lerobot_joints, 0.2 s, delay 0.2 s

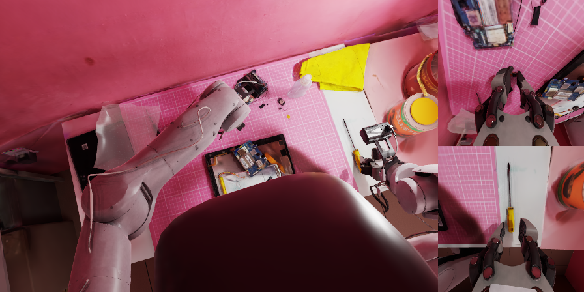R joints -94 19 31 -128 11 23 -13, 194 -416 54, 42 0 -91, 0 -100 0, 30. L joints 25 -97 -5 -51 33 -3 -64, 411 -94 13, 8 -15 -98, -89 -46 0, 7. Camera 189 13 1015, 15 -4 -99, -27 -96 0
{"right_j1.pos": -93.7, "right_j2.pos": 19.2, "right_j3.pos": 30.7, "right_j4.pos": -128.5, "right_j5.pos": 11.5, "right_j6.pos": 23.0, "right_j7.pos": -13.0, "right_grip.pos": 25, "left_j1.pos": 25.2, "left_j2.pos": -96.7, "left_j3.pos": -4.6, "left_j4.pos": -51.2, "left_j5.pos": 32.7, "left_j6.pos": -2.6, "left_j7.pos": -63.6, "left_grip.pos": 6}

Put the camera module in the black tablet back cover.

{"right_j1.pos": -93.7, "right_j2.pos": 19.2, "right_j3.pos": 30.7, "right_j4.pos": -128.5, "right_j5.pos": 11.5, "right_j6.pos": 23.0, "right_j7.pos": -13.0, "right_grip.pos": 25, "left_j1.pos": 23.2, "left_j2.pos": -94.4, "left_j3.pos": -6.0, "left_j4.pos": -57.0, "left_j5.pos": 31.6, "left_j6.pos": -0.6, "left_j7.pos": -67.3, "left_grip.pos": 1}
